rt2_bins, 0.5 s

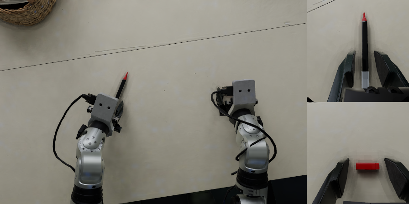R 406 -183 12, 69 -2 -72, -3 -100 0, 57. L 411 123 16, 61 -34 -71, -48 -88 1, 30. Camera 355 29 853, 5 -1 -100, -12 -99 0

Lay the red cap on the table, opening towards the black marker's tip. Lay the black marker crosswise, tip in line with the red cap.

0 129 129 129 128 128 127 81 128 128 128 128 128 128 163
